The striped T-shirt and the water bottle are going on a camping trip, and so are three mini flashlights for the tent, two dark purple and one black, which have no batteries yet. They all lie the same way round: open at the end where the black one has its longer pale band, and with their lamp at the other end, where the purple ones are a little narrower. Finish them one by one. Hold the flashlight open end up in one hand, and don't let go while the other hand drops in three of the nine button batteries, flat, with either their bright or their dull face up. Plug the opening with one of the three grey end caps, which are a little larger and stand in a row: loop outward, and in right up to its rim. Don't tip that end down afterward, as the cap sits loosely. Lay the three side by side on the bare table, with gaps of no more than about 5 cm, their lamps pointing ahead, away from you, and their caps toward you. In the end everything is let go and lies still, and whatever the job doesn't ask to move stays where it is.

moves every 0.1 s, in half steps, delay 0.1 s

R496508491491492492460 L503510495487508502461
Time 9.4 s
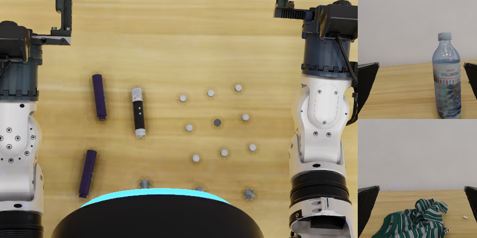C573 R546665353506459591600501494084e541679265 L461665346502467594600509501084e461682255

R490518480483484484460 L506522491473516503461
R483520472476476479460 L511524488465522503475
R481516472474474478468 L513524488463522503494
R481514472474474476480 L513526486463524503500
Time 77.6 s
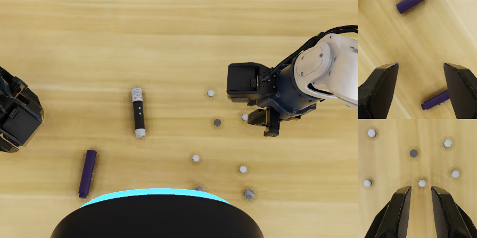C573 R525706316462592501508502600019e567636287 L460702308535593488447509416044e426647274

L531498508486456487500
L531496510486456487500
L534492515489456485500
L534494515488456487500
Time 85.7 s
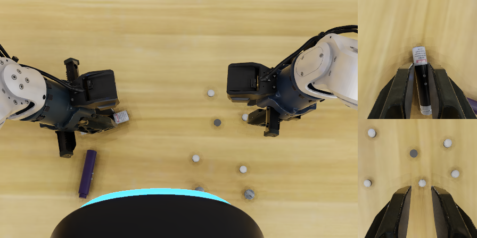C573 R525706316462592501508502600019e567636287 L484711314557582505512497401013e432653279

L496504509506512499490
L494502511504504501490
L494502509
L495502507504500503514
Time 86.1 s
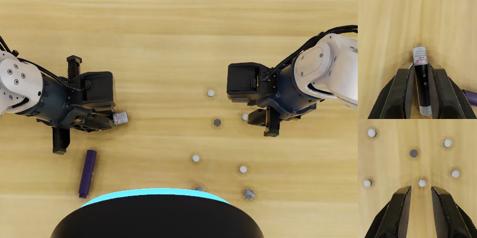C573 R525706316462592501508502600019e567636287 L484711314559581503508498400013e433653280

L495502507504498503509
L494500509504498503505
L498496512
L498496510
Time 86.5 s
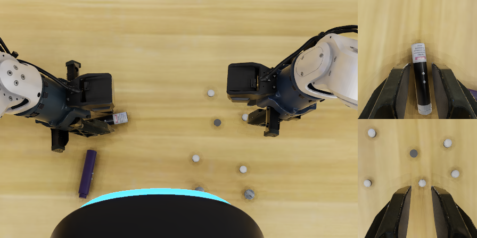C573 R525706316462592501508502600019e567636287 L484712314558582503508498400021e433653280

L498496510
L498496508501500515500
L499496504498500528500
L501498496496502538500
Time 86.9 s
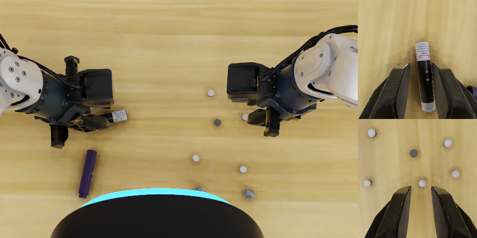C573 R525706316462592501508502600019e567636287 L483711316551586505509500400020e434652282

L500502490494502540500
L495504493494500540500
L495504493494500540500
L493506493494500542500
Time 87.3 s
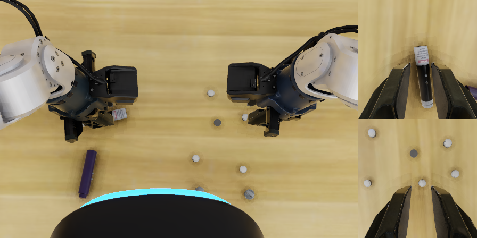C573 R525706316462592501508502600019e567636287 L483711316530595502509500400020e440649288

L491506494496500542500
L491506494496500542500
L486506499496498542500
L490504498496500528500
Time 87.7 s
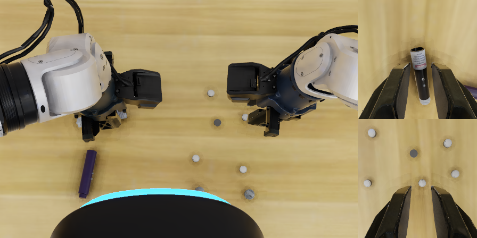C573 R525706316462592501508502600019e567636287 L483712315505600500507500400020e449648294

L486504499497498516500
L490502500
hold
hold
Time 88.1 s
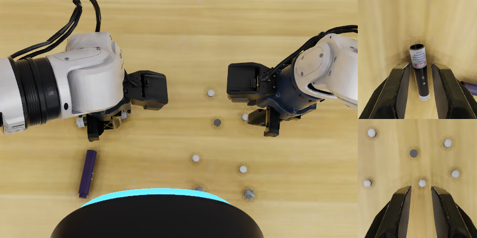C573 R525706316462592501508502600019e567636287 L482712315501600499509499400020e452647295

hold
hold
hold
hold
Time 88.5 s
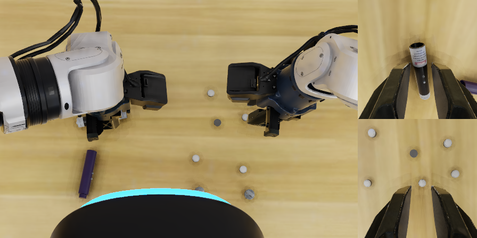C573 R525706316462592501508502600019e567636287 L482712315500600499508499400020e452647295

hold
L502498500500486500500
L504498501500470500500
L504498501500474498500
L504496499498484498500
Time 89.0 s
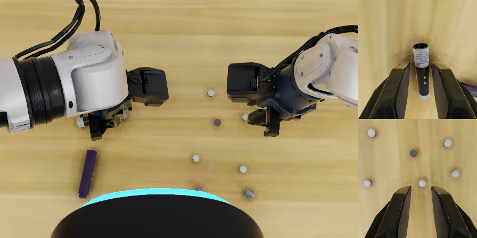C573 R525706316462592501508502600019e567636287 L482712316500600500519500402020e453648295

L502498498498496498479
L500500498498498498479
L503500496500498498489
L503500496500498498489
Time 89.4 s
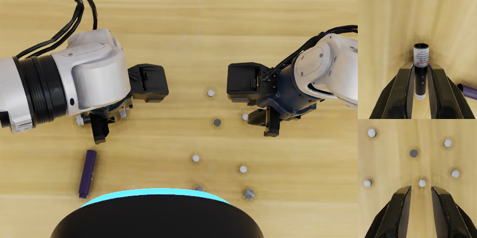C573 R525706316462592501508502600019e567636287 L482712316500600500520500402011e453649295

L503500496498498500489
hold
hold
L500478498
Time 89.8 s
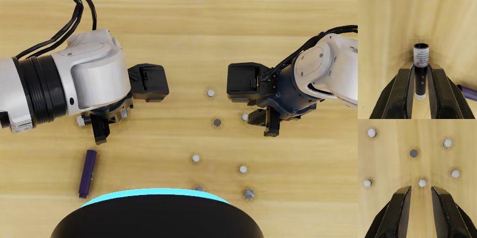C573 R525706316462592501508502600019e567636287 L482712316500600500521500402011e453648295

L500458498
L502454498504500489490
L507462497507500477490
R498514502 L509474498509498465490
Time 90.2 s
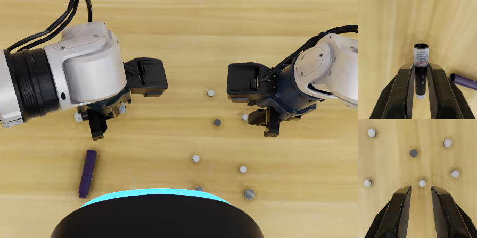C573 R525706316462592501508502600019e567637288 L482705315507600501523499403011e448647294

R495526503 L514480501512500460490
R498526502 L518486504513500456490
R502520502 L521484506515502454490
R502514502 L519482508517502454490
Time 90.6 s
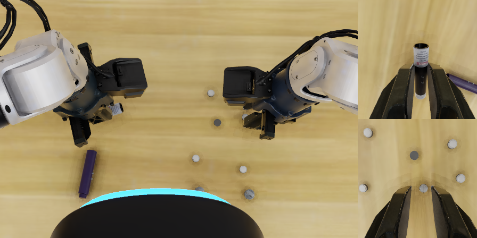C573 R524710316461592501508503600019e566639288 L482705314531595507524499403011e438649286

R500514500 L517480507517500454490
R500510500 L517480507517500454490
R500508498 L516478509517500454490
R500504498500498498487 L517478507517500454490
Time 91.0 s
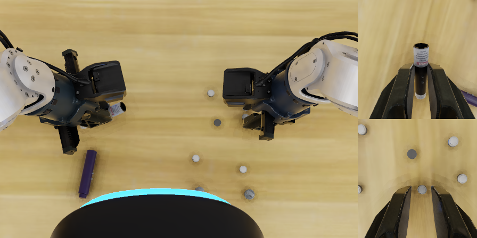C573 R524711316461592501508502600019e566640288 L484703314551585513525499403011e431652278

R500504498500498498487 L515476509517500454490
R500504498500500500493 L510478510517498454490
L510478510517498454490
R496486497 L509478508517498454490
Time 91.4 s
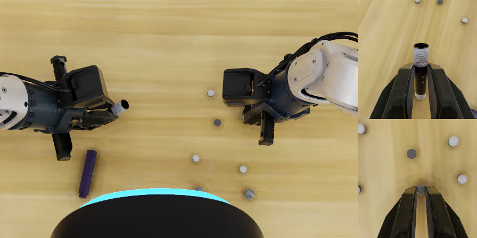C573 R524711317461592501507502600008e566639288 L486702314571567520527500404011e428655270

R495468497 L506478509517498456490
R488442498 L505480505515498458490
R482424496 L507478505514498460490
R485436495 L503482505512498470490
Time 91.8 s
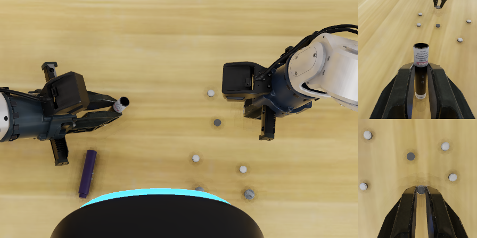C573 R523703317463593503507500600008e566635288 L487699315585547525528500404011e428659265

R479438492 L501486504510498471490
R475432495 L500488502510498471490
R472426496 L500490502508496471490
R454442495 L498488500510496469490
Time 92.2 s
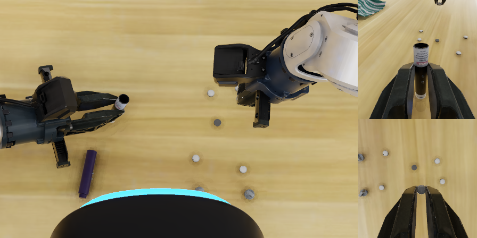C573 R520691317463593503507500600008e565629289 L488698315591530528529501404011e431664264

R436458493 L498488500510498469490
R432468495 L496490499510498471490
R431480498 L496490501507496473490
R429492500 L498492498507496473490
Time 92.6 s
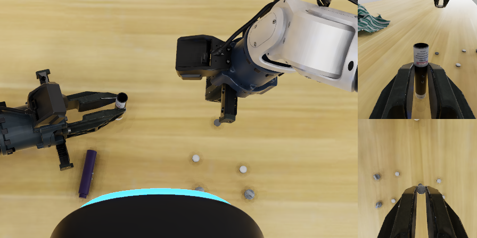C573 R509686316463593501506502600008e559626293 L489696315595513530530500405011e435669263

R429498500 L498492498507498473490
R453494503 L496496497504498480490
R462492507 L492500498502498490490
R464494505 L494498499
